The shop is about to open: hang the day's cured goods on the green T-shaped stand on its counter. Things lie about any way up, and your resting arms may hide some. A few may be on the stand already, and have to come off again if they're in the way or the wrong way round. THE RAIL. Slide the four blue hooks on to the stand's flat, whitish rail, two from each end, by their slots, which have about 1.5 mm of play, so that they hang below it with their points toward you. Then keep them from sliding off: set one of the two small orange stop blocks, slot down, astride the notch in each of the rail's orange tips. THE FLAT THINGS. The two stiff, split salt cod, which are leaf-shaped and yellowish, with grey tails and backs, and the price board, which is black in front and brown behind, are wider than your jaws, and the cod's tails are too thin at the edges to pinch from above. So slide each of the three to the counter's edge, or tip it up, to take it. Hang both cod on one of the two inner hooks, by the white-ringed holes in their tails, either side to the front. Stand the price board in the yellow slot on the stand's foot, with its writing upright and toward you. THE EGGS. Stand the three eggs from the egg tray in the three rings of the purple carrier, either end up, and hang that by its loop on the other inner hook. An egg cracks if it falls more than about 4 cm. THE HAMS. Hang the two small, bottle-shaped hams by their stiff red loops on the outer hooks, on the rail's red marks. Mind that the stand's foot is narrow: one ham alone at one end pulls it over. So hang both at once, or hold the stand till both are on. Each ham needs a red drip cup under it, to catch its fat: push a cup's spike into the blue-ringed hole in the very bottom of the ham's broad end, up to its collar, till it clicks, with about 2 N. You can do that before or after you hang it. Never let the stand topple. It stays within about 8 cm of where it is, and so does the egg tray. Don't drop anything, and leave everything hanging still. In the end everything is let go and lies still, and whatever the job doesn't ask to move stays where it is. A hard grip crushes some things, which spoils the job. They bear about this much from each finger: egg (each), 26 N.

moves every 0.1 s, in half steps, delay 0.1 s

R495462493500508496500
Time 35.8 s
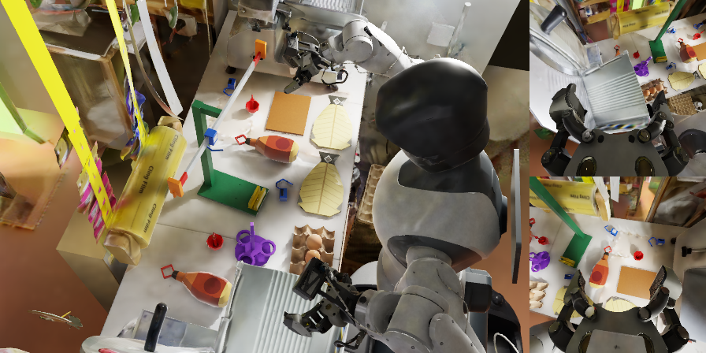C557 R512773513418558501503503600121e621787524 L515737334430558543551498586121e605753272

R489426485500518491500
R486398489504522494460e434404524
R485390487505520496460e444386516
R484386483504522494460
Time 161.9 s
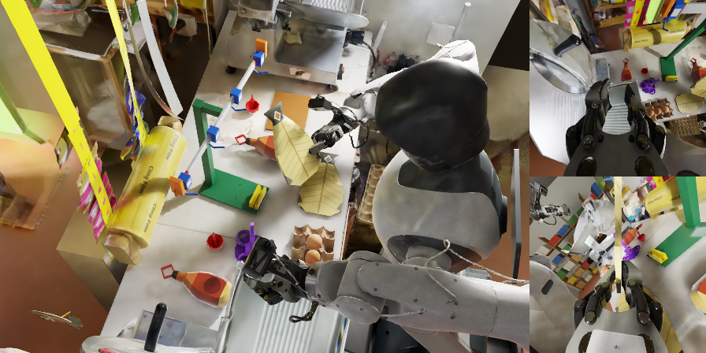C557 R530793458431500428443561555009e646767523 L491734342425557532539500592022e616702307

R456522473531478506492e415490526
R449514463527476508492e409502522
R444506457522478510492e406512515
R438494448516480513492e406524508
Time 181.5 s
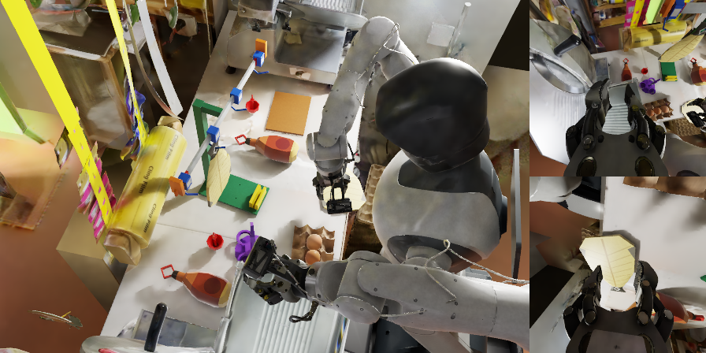C557 R552822440517599500401517498060e574730505 L491734342425557532539500592022e616702307

hold
hold
hold
hold
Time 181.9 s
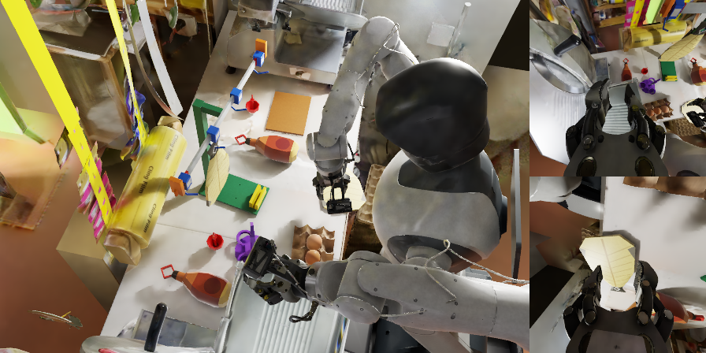C557 R552822440517599500401517498060e574730505 L491734342425557532539500592022e616702307

hold
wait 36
R505500502487510501500
R511498506474520500500
R516498511471526499500
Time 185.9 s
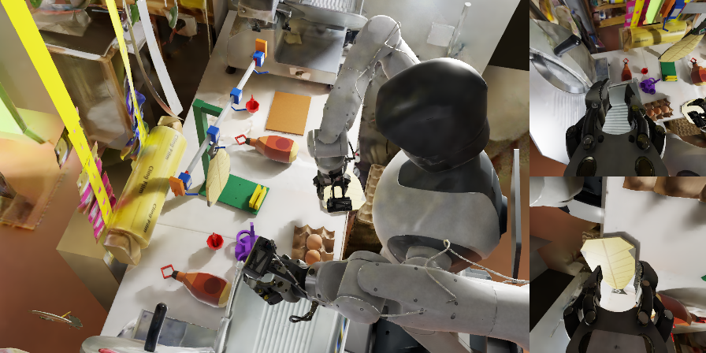C557 R552822440516599493401516501060e578731508 L491734342425557532539500592022e616702307

R516500511471526499500
R518500512471526498500
R521498513470526496500
R521498513470526496500
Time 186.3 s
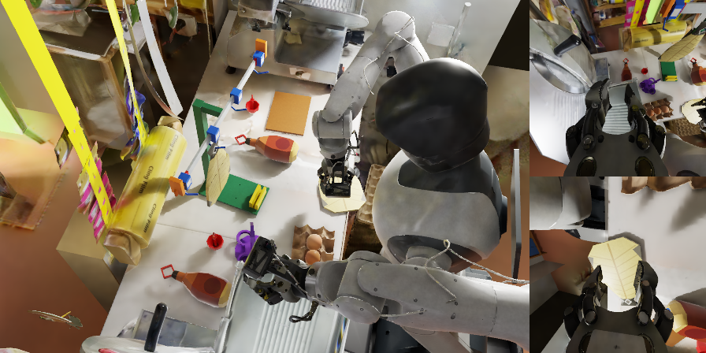C557 R556821442513594467403519517060e595741521 L491734342425557532539500592022e616702307

R523500512470526496500
R523500512470528496500
R524500511469528494500
R524500511469526494500
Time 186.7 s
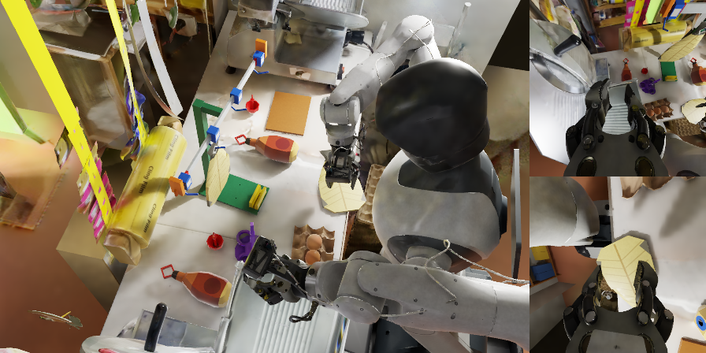C557 R560820444508584446408527529060e614752528 L491734342425557532539500592022e616702307

R525500513469526494500
R525498513470526491476
R525500513470528491476
R525500513470528491485
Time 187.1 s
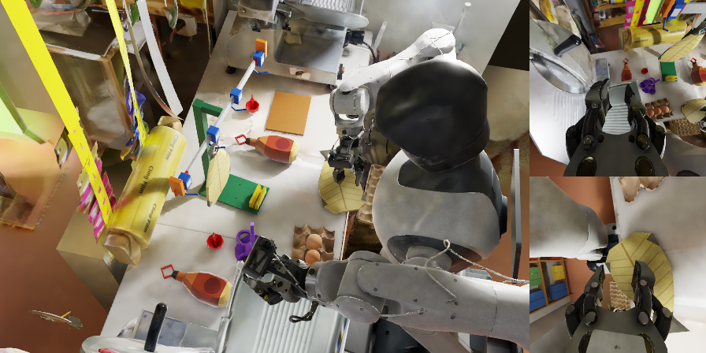C557 R565819447502572431414536536045e632763527 L491734342425557532539500592022e616702307

R527500512469528489500
R525500513471528489500
R525502513471528489500
R525504513471528489500
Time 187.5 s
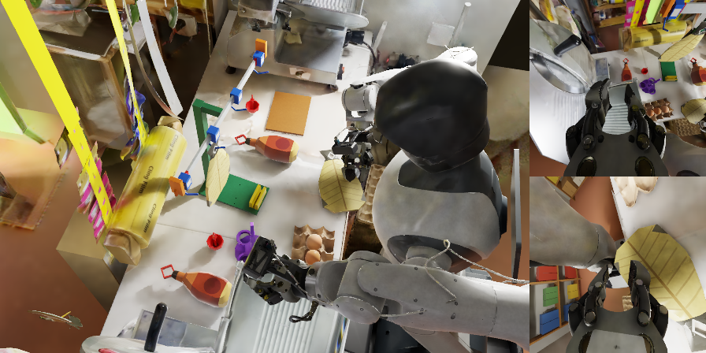C557 R570819449492557418424550542036e650774520 L491734342425557532539500592022e616702307

R524506516473528488500
R524506516475528487500
R523506514475528487500
R523506514475530487500
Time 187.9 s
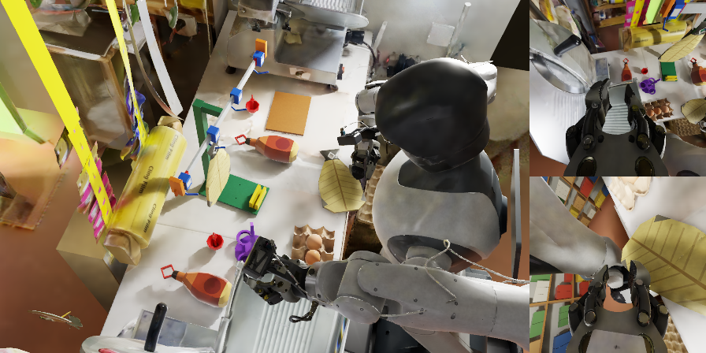C557 R575819452478539411439565544036e666779508 L491734342425557532539500592022e616702307

R523508512475530487500e554510435
R522510510475530487500e550508435
R521510508475530487500
R521512508475530487500
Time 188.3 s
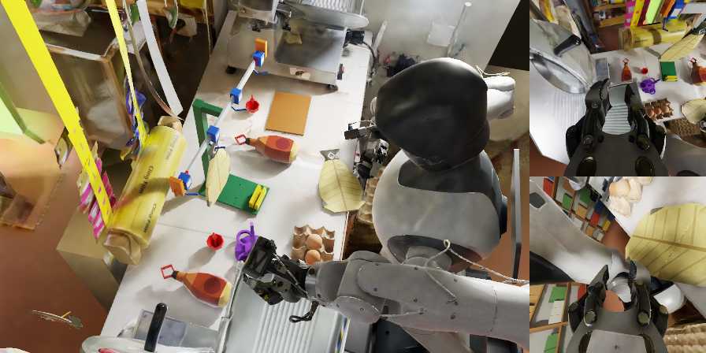C557 R579820454462526411453578542036e676779496 L491734342425557532539500592022e616702307

R518512507475530487500
R518512505477530486500
R518514505477530486500e533502425
R515514504477532488500e529508417
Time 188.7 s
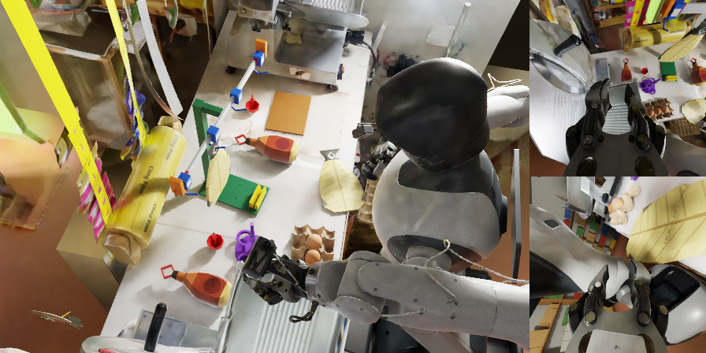C557 R583822455447516417469588536036e682777484 L491734342425557532539500592022e616702307

R508514503478534490500
R509514500478534490500
R510516498479534487500
R507518497480532489500e512502412
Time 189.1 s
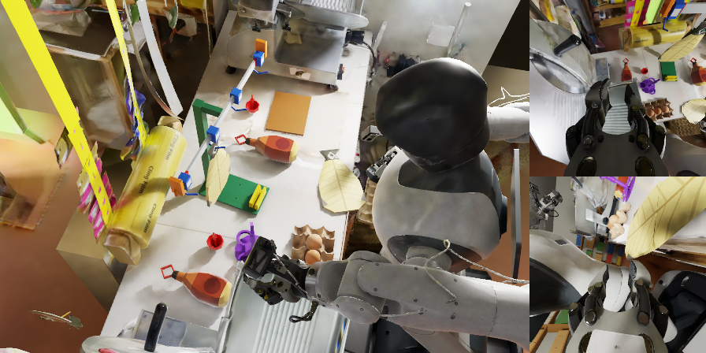C557 R584825456429508430483594529036e687777468 L491734342425557532539500592022e616702307

R505516496479532492500e507506405
R499514498480536494500
R500516496480536494500
R501520493480536494500
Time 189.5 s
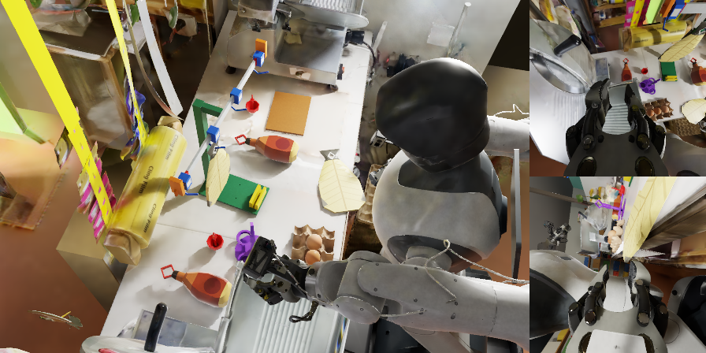C557 R584827456416504445492598520036e688777454 L491734342425557532539500592022e616702307

R499520492482536495500e484496404
R498518490483534496500e479498402
R494514492486530497500
R495512493488524497500
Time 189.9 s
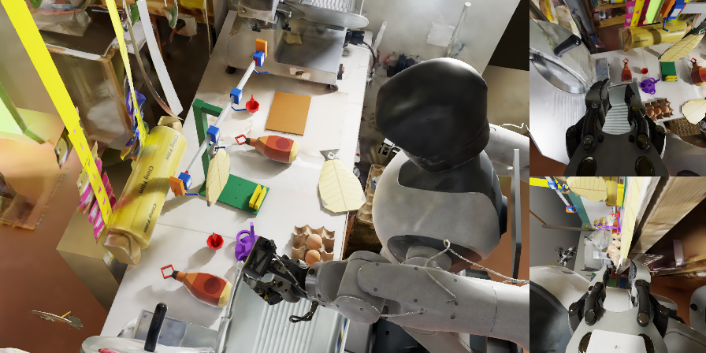C557 R584831454406502466498600509036e685776437 L491734342425557532539500592022e616702307

R497510493490520498500
R497512493491518500500
R497512493491518500500
R497510493491518500500
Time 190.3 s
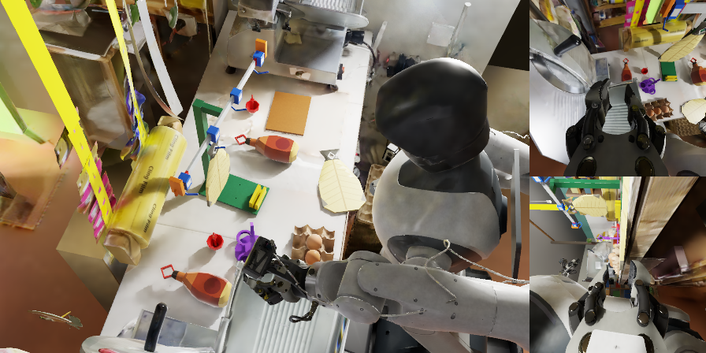C557 R583832453402501480500600503036e682775427 L491734342425557532539500592022e616702307

R498506494493512499500
R498504496
R501504497e507498510
Re507498512
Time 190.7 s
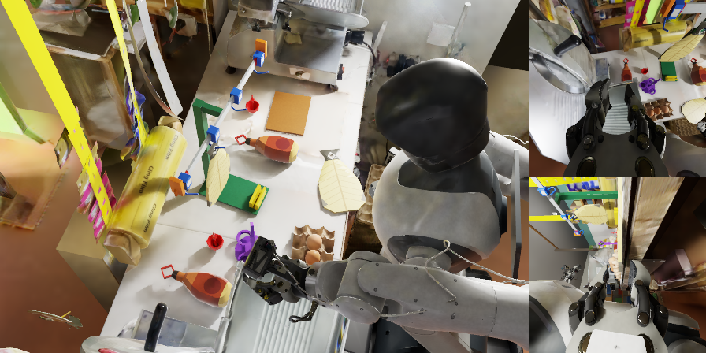C557 R582833453401500487500600500036e680774423 L491734342425557532539500592022e616702307

R502502495
hold
hold
hold
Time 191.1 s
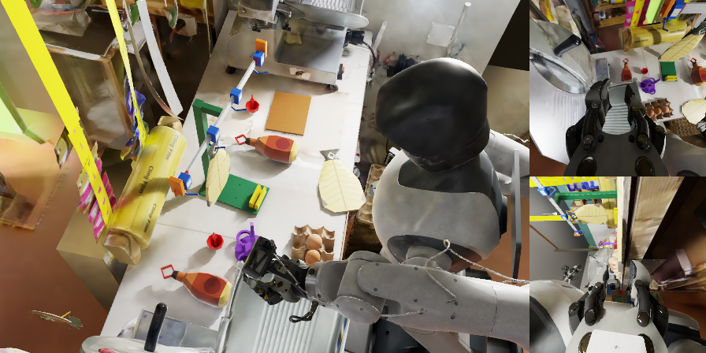C557 R583833452401500486500600500036e681774424 L491734342425557532539500592022e616702307

hold
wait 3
Re507498512 Le502500499
R477500497
R457500491
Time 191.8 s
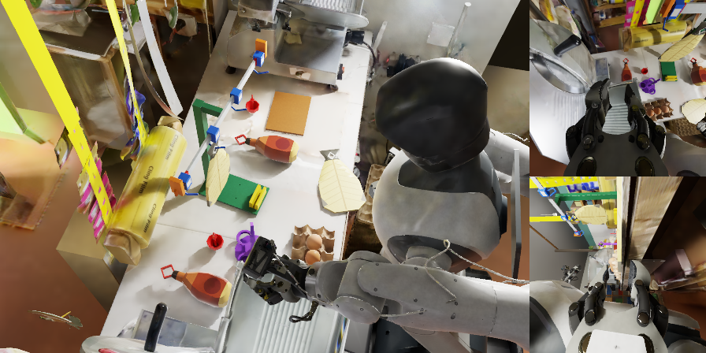C557 R582834452401501486501600499036e681774425 L491734342425557532539500592022e616702307

R444494496
R444494496e498530510
R455492498e505524522
R466492493
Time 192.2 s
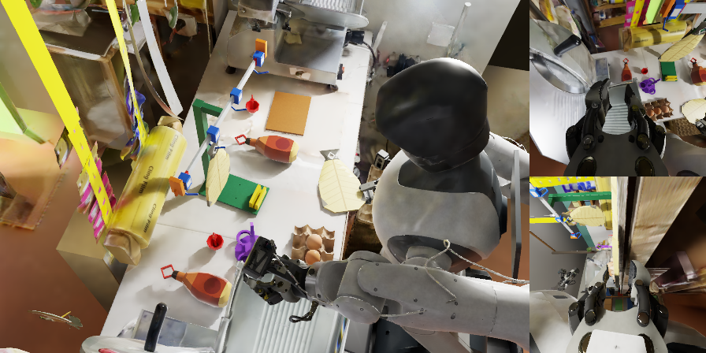C557 R572835451401502487502600499036e679779424 L491734342425557532539500592022e616702307

R481494497501498502464
R492494501502500504464
R497496503501500502478
R499500503500500500492
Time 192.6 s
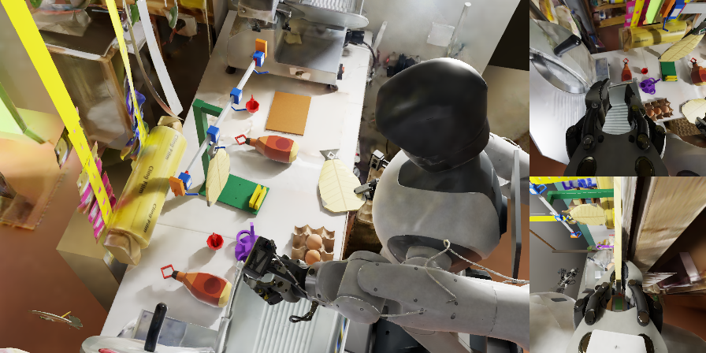C557 R569834450401500486500600500009e680781426 L491734342425557532539500592022e616702307

R499500503500500500492
R499500503500500500492
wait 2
R499480503
R499460503
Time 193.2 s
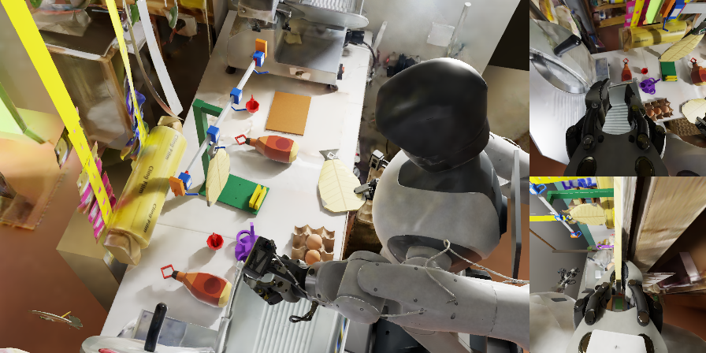C557 R569833450401501485501600499009e680780426 L491734342425557532539500592022e616702307

R500446500e518456516
R500446500e520454520
R501448493
R500448496
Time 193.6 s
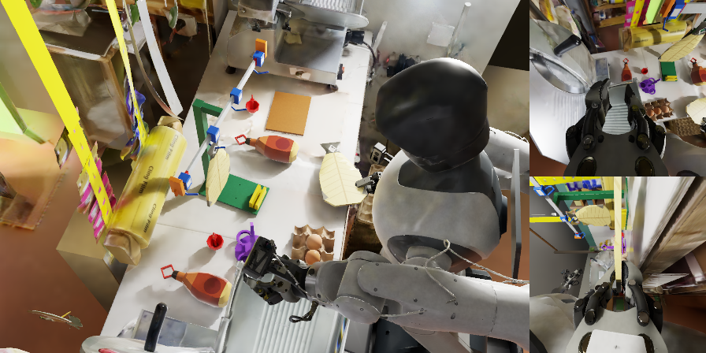C557 R569824451401501486501600500009e683773428 L491734342425557532539500592022e616702307

R498466496
R499486498e506488508
R499496498e504496509
R500496496
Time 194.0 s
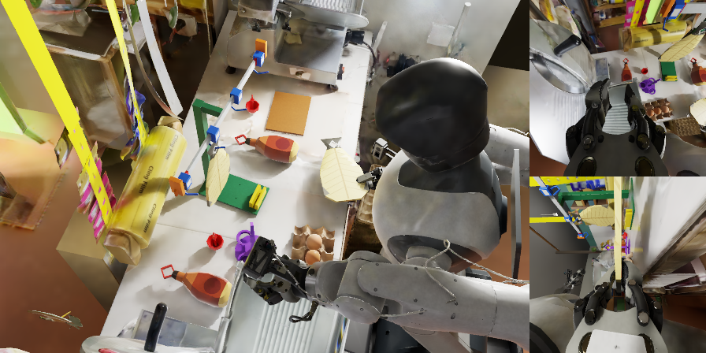C557 R569819451401501486501600499009e684768429 L491734342425557532539500592022e616702307

R501496497
R499496498
hold
hold
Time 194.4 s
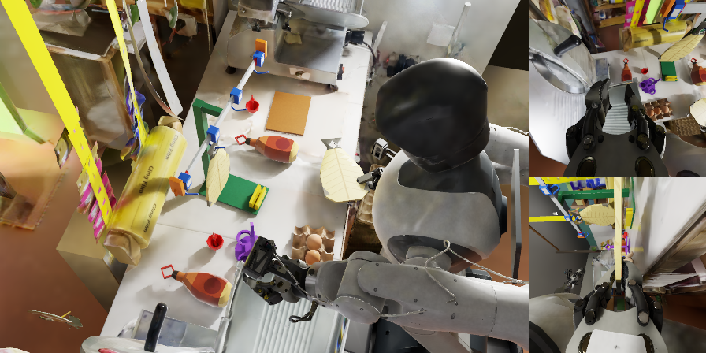C557 R569819450401501486501600499009e684768430 L491734342425557532539500592022e616702307

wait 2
R500498500503498501492e502500504
R501500497507492501492e508504518
R505502496512484502492e513510540
R506502493516478502492e518514562
R506504493523470503492e520520581
